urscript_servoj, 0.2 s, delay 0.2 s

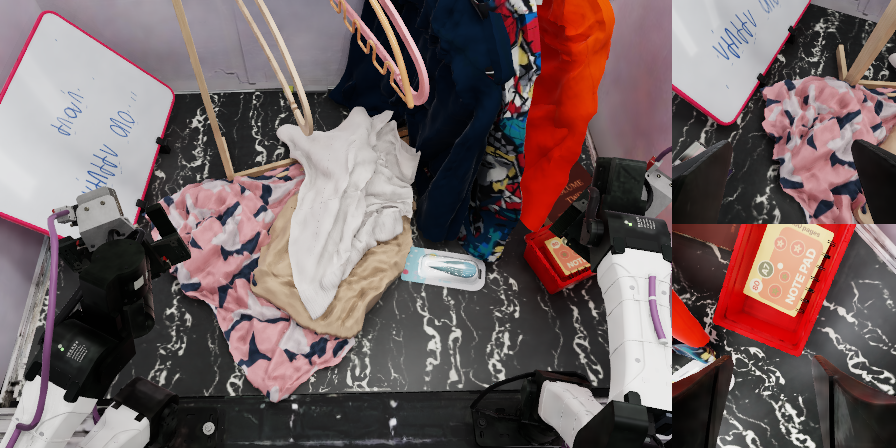R joints -12 60 54 -48 15 31, 245 -385 172, 50 -39 -78, -71 -70 -11, 61. L joints -26 31 41 -31 -41 -21, 232 306 251, 92 28 -26, 32 -94 12, 91. Camera -173 8 957, 51 0 -86, -2 -100 -1
servoj([-0.2088, 1.0537, 0.9372, -0.8314, 0.2568, 0.5354]) # right
rq_move(84) # right
servoj([-0.4545, 0.5384, 0.7087, -0.5325, -0.7164, -0.3652]) # left
rq_move(0) # left

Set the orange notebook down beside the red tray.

servoj([-0.3226, 1.3768, 1.0793, -0.8470, 0.2671, 0.7040]) # right
rq_move(88) # right
